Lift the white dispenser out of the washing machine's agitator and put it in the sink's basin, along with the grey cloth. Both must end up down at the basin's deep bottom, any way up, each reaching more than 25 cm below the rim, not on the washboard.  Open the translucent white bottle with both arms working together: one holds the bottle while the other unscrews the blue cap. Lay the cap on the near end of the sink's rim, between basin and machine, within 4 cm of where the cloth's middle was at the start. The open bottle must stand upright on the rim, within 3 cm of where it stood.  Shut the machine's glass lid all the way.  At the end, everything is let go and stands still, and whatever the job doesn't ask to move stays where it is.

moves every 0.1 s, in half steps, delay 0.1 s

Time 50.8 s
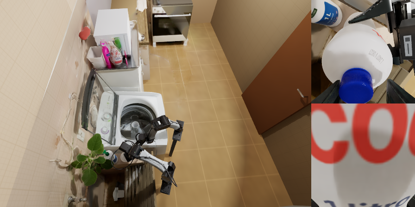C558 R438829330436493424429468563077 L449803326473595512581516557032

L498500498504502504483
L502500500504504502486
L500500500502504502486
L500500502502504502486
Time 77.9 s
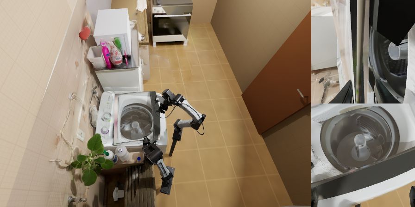C558 R503791426441579517527500596098 L474860382484529594507596472023

L525542480483498491500
L525542480483498491500
L525542480483498491500
L525540480483498491500
L525542480483498491500
L525542480483498491519
L525542480483498491519
L525544480483498489513
L524556478479498484500
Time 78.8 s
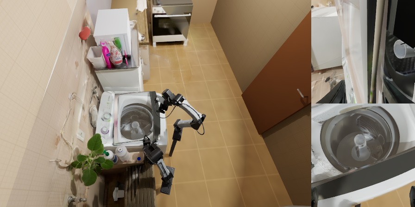C558 R503791426441579517527500596098 L474858383483526595503597474040

L524556478479498484500
L524558476479498482500
L513536483483498483500
L503514492487498483500
L505512482485498483500
L506514471483498483500
L511514457483498485500
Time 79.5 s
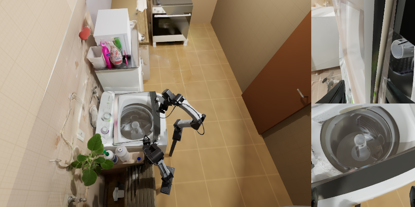C558 R503791426441579517527500596098 L474858383484530594505595470040

L512514441483498487500
L514514423481498487500
L516512415481498489500
L521508410479498490500
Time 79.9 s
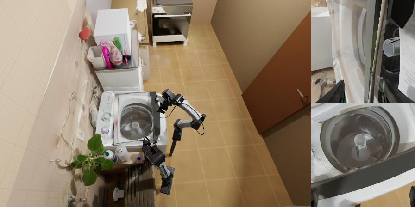C558 R503791426441579517527500596098 L474859377484536592507593465041

L525500410479500490500
L538476417477502484500
L553460428474508476500
L582446444473518462500
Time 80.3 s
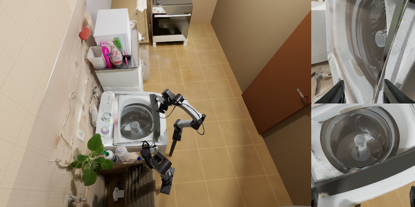C558 R503791426441579517527500596098 L474851366482542589508591459041

L597448451468524450500
L614454464470526446500
L630462468470528444500
L614496470475520454500
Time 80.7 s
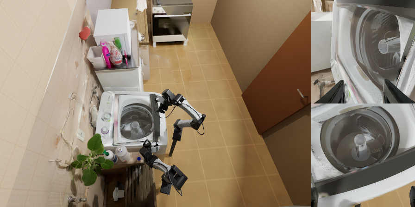C558 R503791426441579517527500596098 L481836364493548587513587453041

L584518474479514461500
L552528474486506471500
L537518481490504479500
L529510486495502484500
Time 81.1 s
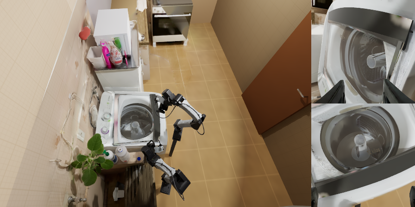C558 R503791426441579517527500596098 L490836362505556583520581444041

L525506490497502486500
L521502492499502490500
L518500495501502492500
L512502497
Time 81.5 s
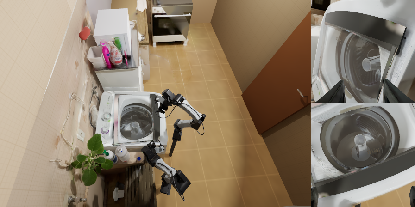C558 R503791426441579517527500596098 L492836361508557582523579443041

L508506497
L506508498
L504510496
L502506496
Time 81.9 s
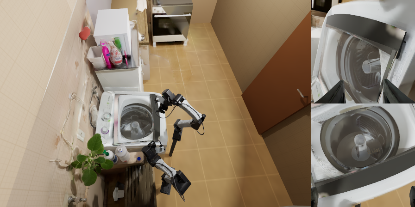C558 R503791426441579517527500596098 L493836361509556582525579443041

hold
hold
hold
hold
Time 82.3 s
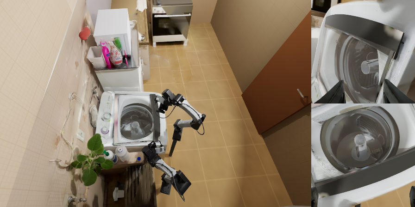C558 R503791426441579517527500596098 L493837360509556582525578443041

hold
hold
hold
hold
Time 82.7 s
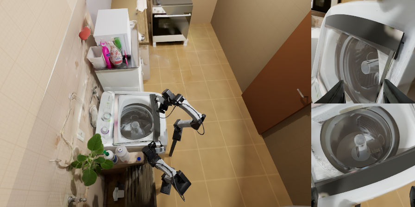C558 R503791426441579517527500596098 L493837360509556582525578443041

hold
hold
hold
hold
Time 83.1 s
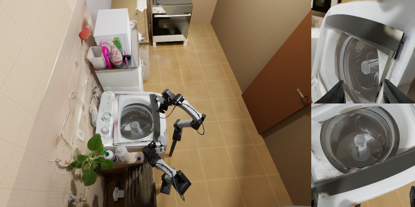C558 R503791426441579517527500596098 L493837360509556582525578443041

hold
hold
hold
hold
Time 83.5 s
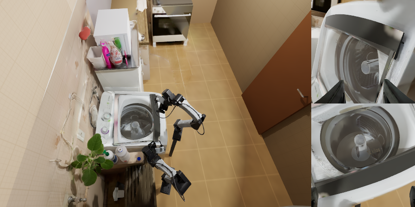C558 R503791426441579517527500596098 L493837360509556582525578443041

done
